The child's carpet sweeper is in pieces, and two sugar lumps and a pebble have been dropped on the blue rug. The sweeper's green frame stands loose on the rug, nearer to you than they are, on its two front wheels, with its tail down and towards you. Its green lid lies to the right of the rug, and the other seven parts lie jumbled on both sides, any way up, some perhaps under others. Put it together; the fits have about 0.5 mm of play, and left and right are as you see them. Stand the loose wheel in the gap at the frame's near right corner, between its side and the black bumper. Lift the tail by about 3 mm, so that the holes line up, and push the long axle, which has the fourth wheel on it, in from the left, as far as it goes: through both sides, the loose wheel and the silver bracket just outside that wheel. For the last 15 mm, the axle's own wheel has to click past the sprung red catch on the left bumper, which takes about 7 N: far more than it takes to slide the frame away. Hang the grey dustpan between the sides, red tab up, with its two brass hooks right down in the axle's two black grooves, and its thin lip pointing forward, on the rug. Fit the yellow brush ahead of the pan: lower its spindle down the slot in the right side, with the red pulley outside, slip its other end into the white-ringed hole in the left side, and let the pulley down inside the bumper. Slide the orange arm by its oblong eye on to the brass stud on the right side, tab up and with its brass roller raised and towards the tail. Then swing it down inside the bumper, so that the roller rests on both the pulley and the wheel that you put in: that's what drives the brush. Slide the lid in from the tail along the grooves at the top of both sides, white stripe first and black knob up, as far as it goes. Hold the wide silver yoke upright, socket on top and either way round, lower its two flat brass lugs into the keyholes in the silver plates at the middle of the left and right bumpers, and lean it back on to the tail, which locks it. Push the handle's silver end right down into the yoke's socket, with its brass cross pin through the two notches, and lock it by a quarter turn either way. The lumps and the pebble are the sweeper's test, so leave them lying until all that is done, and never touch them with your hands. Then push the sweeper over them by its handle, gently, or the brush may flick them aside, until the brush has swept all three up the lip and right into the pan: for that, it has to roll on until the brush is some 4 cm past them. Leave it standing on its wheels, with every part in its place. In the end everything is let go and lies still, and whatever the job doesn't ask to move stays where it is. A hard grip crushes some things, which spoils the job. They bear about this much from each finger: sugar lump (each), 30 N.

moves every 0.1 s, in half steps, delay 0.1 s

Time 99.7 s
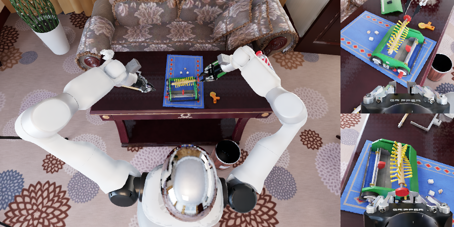C563 R548734434441580514489475596029e617657337 L484720406550582528549500413024e415620310

hold
R502504500
R502510500
R502514498500504498490
R502514498502506498490
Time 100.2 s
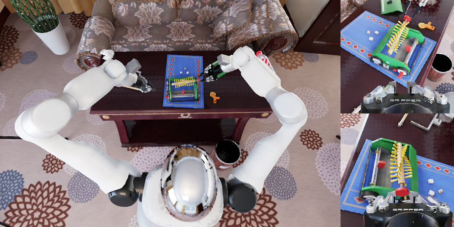C563 R548736434442580515490475596029e617657337 L484720406550582528549500413024e415620310

R498514498
R496516498
R498518498
R498518498
